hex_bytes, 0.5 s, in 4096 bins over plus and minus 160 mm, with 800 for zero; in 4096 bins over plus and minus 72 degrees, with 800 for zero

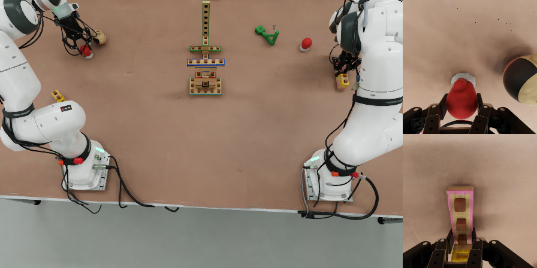R 680 1119 741, -2 93 -38, 100 0 -6, 32. L -595 1097 873, 27 85 -45, 85 0 52, 50. Camera 1138, -1 93 36, 100 1 0

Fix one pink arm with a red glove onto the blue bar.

86046838B7FE87F762FFF401AFF56776D7D76EBE5F
